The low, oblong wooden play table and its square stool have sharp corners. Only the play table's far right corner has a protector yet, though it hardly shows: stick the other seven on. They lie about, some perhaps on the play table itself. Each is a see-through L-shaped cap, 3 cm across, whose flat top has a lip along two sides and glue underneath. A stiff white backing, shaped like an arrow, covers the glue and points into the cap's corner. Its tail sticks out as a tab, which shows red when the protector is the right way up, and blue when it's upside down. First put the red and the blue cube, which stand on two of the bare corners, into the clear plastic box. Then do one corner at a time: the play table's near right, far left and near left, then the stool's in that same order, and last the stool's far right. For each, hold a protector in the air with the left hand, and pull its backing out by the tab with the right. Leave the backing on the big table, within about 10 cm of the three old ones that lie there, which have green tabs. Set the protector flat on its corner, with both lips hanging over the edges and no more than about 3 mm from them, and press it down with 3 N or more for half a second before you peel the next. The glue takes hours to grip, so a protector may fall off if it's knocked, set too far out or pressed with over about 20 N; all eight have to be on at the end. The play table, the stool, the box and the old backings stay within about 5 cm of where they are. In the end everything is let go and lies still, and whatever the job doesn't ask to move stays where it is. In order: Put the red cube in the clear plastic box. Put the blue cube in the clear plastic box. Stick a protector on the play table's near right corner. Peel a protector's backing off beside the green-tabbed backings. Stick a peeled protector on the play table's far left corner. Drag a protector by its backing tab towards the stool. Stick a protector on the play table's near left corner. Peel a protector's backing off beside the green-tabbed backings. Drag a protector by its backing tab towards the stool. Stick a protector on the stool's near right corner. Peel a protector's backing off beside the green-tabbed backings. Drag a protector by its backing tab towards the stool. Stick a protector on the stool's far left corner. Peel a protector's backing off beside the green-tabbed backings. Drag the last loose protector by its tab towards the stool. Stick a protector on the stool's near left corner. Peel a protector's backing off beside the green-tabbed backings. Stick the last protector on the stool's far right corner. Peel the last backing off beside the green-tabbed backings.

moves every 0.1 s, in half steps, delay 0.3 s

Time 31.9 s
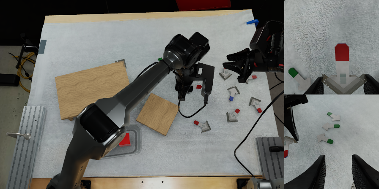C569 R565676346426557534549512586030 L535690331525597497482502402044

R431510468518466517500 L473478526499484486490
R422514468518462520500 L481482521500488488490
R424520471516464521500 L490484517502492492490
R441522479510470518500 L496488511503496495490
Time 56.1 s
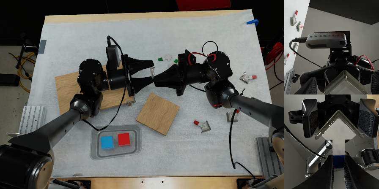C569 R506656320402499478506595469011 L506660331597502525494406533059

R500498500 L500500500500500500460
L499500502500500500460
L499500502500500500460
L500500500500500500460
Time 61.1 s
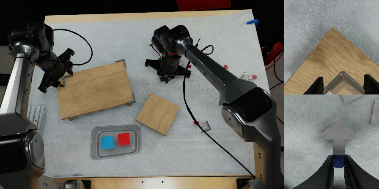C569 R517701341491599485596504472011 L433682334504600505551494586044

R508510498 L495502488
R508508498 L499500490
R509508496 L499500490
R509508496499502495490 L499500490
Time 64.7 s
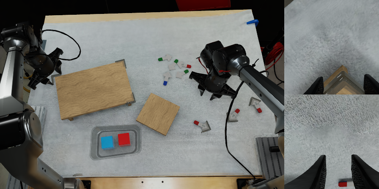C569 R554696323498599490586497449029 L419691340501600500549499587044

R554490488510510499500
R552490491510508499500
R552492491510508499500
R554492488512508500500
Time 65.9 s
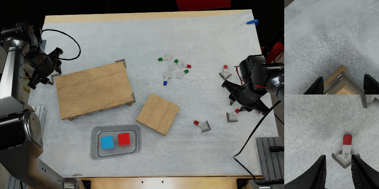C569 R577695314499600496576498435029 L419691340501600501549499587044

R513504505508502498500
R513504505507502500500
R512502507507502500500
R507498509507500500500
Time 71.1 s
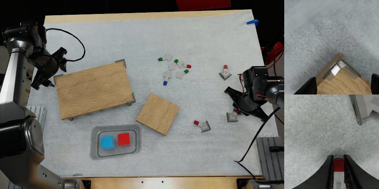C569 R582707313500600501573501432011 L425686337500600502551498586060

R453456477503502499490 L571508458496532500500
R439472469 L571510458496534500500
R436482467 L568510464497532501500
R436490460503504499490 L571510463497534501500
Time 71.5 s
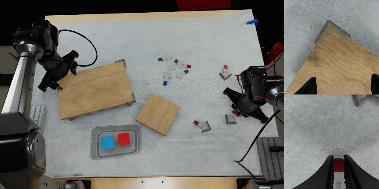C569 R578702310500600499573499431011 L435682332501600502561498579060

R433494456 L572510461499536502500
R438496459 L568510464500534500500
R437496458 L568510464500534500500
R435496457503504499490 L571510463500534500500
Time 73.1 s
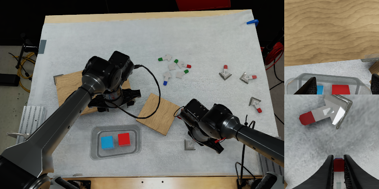C569 R541701288499600498570499428011 L479684309501600501598498519060

R501514503 L531512479499516502500
R501514503 L533512480498518503500
R501512503 L529512482498516503500
R501510503 L525512485496514502500
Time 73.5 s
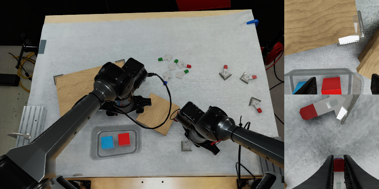C569 R540703287499600498569499428011 L485684305502600501600498508060

R502510504 L522512487497512501500
R502510504 L522510487497510501500
R502508504 L521512489499510502500
R502508504 L521512489498510503500
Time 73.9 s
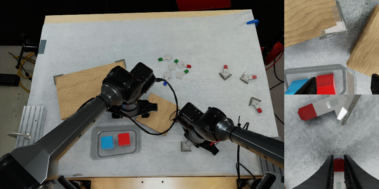C569 R539705287499600498569500428011 L490684303502600501600498501060

R502506504 L517510491498508503500
R502506504 L510510494499506502500
R502504504 L506510494
R502504504 L505510496
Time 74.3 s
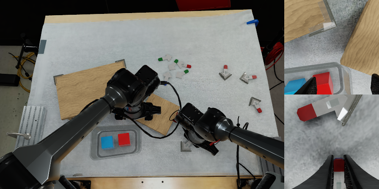C569 R539706287499600499569500428011 L492684302502600501600498496060

L505510496
L503510495
L503510495
L502508497
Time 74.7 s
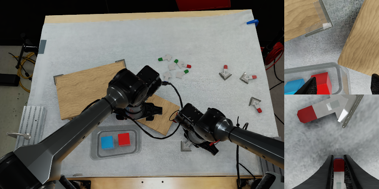C569 R540706287500600500569500428011 L493684302502600501600498496060

L499506497
L499504497
hold
hold
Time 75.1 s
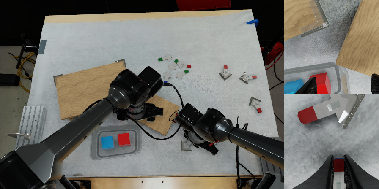C569 R540706288500600500570500428011 L493685301502600501600498494060

hold
hold
R501500498499502502519
R499500497499502502519 L498502499
R498498499499500502514 L498500499
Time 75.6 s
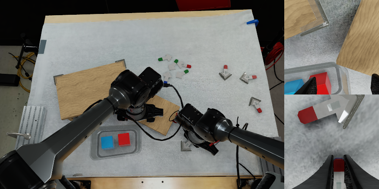C569 R540706288500600500570500428011 L493685301501600500600499494060

R498496499 L500500500
R503470518502498504500
R507446535504494505500
R509436540506492506500
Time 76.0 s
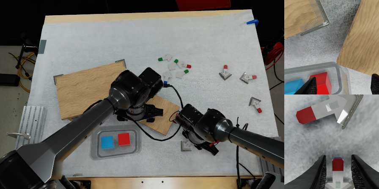C569 R540706287500600500570500428029 L493686301501600500600499494060

R513446557511484509500
R519462570516478512500
R519474570516476512500
R515476576520474514500 L523502488500512500500
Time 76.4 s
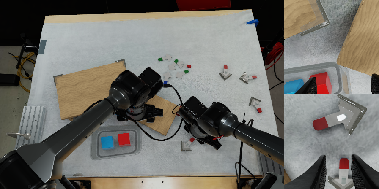C569 R541701292498600503571503430029 L493686301501600500600499494060

R513476584522474518500 L548504475500524500500
R510478581520476517500 L557506471500528500500
R511478583522474518500 L564506470500530500500
R515482585523472516500 L567506470501532498500
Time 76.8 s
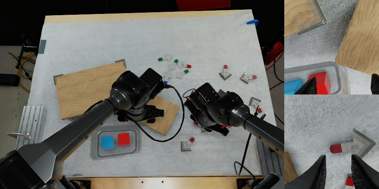C569 R545698303493599509578511439029 L495686300501600500600499491060

R513484577520474514500 L561504471501530498500
R512484574520474514500 L565504469501532498500
R512484574520474514500 L570506467501534498500
R510486562516478512500 L560504473501528498500
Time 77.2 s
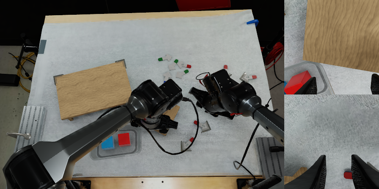C569 R549696315484597519584524451029 L505687294500600500597500474060

R506486557514482511500 L562506469500530500500
R506486552514482511500 L569506466500532500500
R504486544511486509500 L558504469500528500500
R504486540512486507500 L552504470500528500500
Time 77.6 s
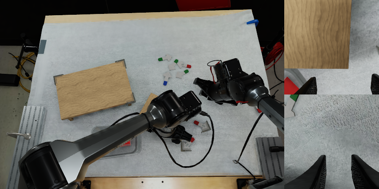C569 R551695325475594524587532463029 L515689289501600500591500458060

R504488537510488506500 L543506474500524500500
R503488534510490506500 L539506477500522500500
R501488526508492507500 L533510480499520502500
R499488518506494506500 L525512485499518502500
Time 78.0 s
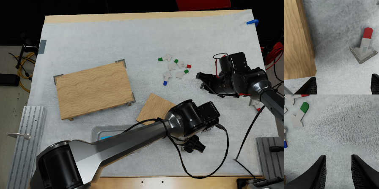C569 R552694331471592526588537471029 L525690284501600501583499444060

R497490512505496503500 L521512489500514500500
R497490510 L515510490500512500500
R497492510 L512510495500510500500
R497492510 L510512499501510498500
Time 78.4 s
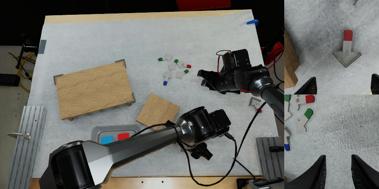C569 R553694333468591527588539474029 L530692281501600500576500435060

R498492508 L509514501501508498500
R499494506 L507516500501508498500
R499496502 L501514498500506500500
R499498502 L498510499
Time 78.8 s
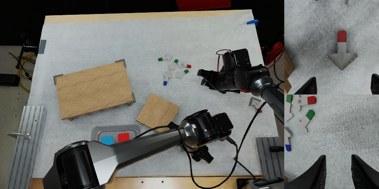C569 R553693334468590528588539475029 L532694280500600500573500431060

L498506499
L498504499
L498504499
L498504499
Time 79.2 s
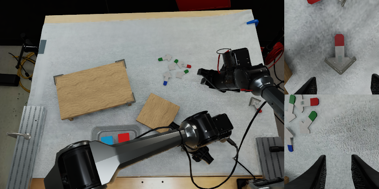C569 R553693335467590529588540476029 L533695280501600501571500430060

hold
hold
hold
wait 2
L498516499
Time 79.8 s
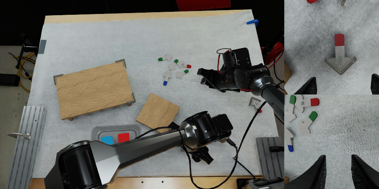C569 R553693335467590529588540476029 L533696280501600500571500429060

L500530500
L500538500
L500534500
L500522500
L501516503
L502514501
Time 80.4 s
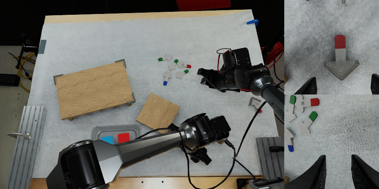C569 R553693335467590529588540476029 L532701280501600500571500429060

L502516501
L501516503
L499516502
L499514502
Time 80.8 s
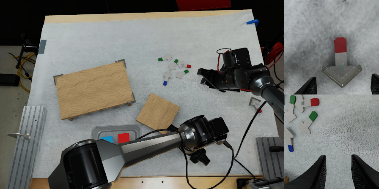C569 R553693335467590529588540476029 L532704280501600500570500429060

L501510503
L501504503
hold
hold
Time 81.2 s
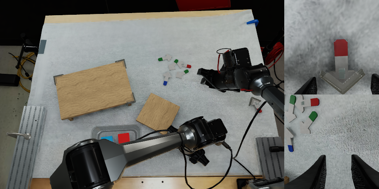C569 R553693335467590529588540476029 L532706280501600500570500429060

hold
R482494499503484506500 L501498503500500500460
R466486499507470511500 L501498503500500500460
R451478497511458513500 L501498503500500500460
R446476496514454515500 L501498503500500500460
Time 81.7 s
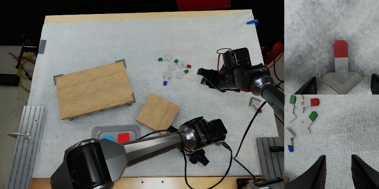C569 R552693335467590529588540476029 L532707280501600500570500429053

R443476494515452514500 L501496503500498500460
R445478491516452516500 L501496503500498500460
R451480492515456514500 L497466505499500497490
R456482492515460514500 L491438507500502496490
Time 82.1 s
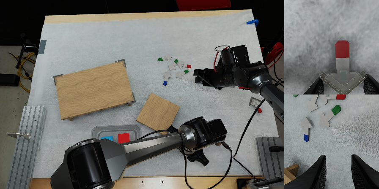C569 R546689335454585526587548496029 L532707280501600500570500429044

R459482494514466511500 L489418507499504495490
R462484494513466513500 L475416522498508487490
R461482495513466513500 L459426534499512483490
R464484495513468513500 L453440537498512480490
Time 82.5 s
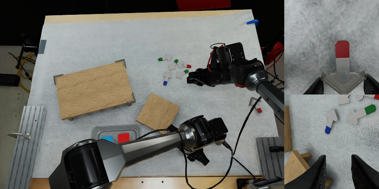C569 R538686334442579520582555519029 L532703280501600500569500428044

R462484494514470511500 L443456541497514482490
R463484492513470513500 L440468543496516479490
R463484492515470514500 L440474546497516477490
R462482494517468515500 L442478547497516477490
